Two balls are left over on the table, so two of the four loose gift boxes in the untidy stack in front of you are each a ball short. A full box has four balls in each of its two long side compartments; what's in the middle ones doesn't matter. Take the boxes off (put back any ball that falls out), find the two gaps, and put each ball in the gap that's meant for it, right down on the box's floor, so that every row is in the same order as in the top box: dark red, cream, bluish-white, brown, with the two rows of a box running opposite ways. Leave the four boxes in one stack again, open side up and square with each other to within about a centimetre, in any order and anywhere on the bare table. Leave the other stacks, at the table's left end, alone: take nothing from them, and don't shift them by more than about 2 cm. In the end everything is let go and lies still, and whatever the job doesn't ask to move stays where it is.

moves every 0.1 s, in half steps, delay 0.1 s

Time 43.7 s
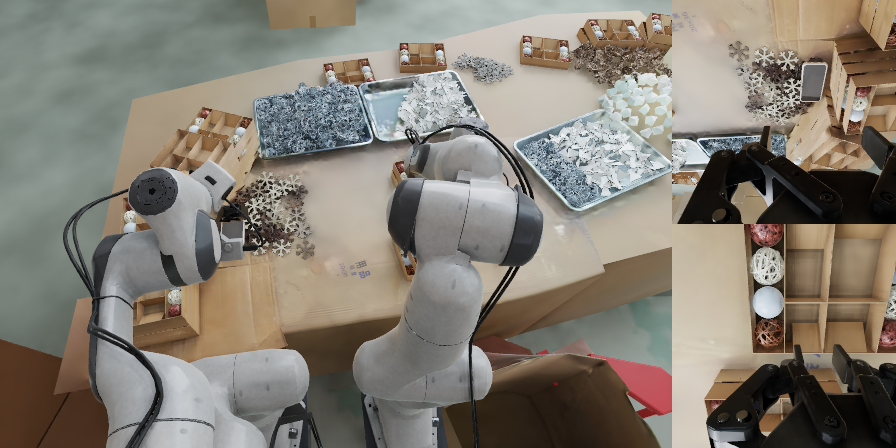C558 R581754421499600499404498473035e549623328 L435688372495589545400500490088e463641225

R503492423
R501492439
R501492447
R503492451
R505494452
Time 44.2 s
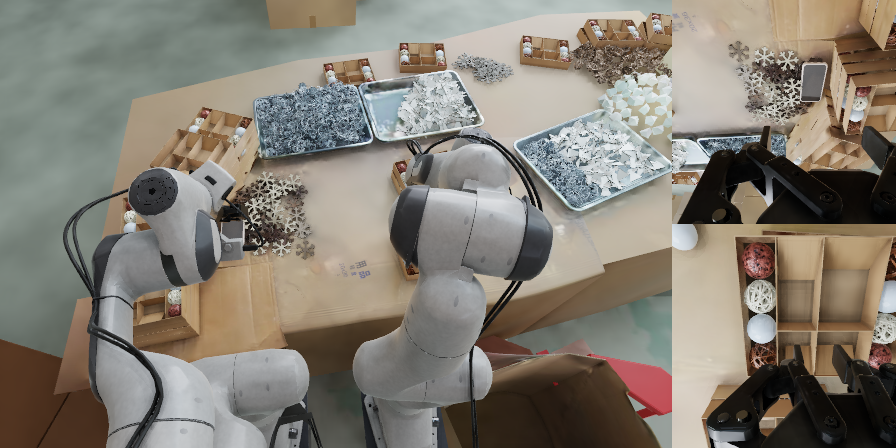C558 R581754413499600499404498473035e549621322 L435688372495589545400500490088e463641225

R506494452
R506494452
R506494452
R506494456
R504494464
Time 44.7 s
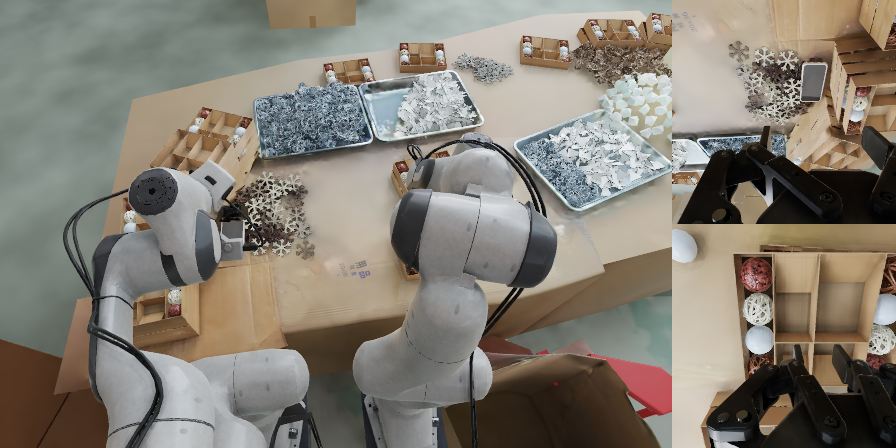C558 R581754409499600499404499473035e549620320 L435688372495589545400500490088e463641225

R503494470
R504494472
R504494474
R506494475
R503494478
